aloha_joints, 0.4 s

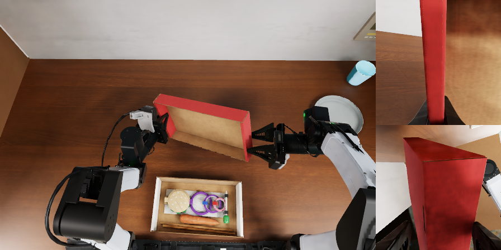R joints -6 95 62 -56 -74 107, 298 -119 198, 11 96 -27, -95 19 27, 55. L joints -5 100 28 59 20 -15, 418 150 129, 88 -43 -22, -34 -87 35, 9. Camera 42 55 868, 42 2 -91, 2 -100 -1
[-0.087, 1.742, 0.489, 1.025, 0.343, -0.262, 0.10, -0.113, 1.650, 1.074, -0.984, -1.287, 1.865, 0.58]

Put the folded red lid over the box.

[-0.093, 1.744, 0.490, 1.024, 0.356, -0.258, 0.02, -0.095, 1.653, 1.077, -0.992, -1.286, 1.877, 0.30]
